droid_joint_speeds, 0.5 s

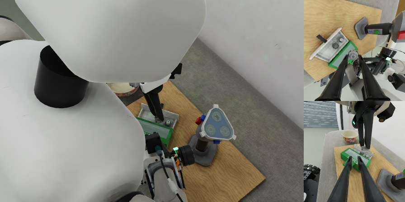R joints -26 -17 64 18 8 5 -14, 195 56 81, 39 89 -25, 92 -38 9, 11. L joints -31 22 -26 10 -64 10 73, 243 91 90, -1 -59 -81, -10 -80 59, 23. Camera -46 -261 819, 34 44 -83, 79 -61 0

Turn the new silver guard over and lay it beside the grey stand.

[-0.06, -0.13, 0.04, 0.18, -0.13, 0.08, -0.69, 0.78, 0.08, 0.02, -0.01, 0.11, -0.42, -0.36, -0.11, 1.00]
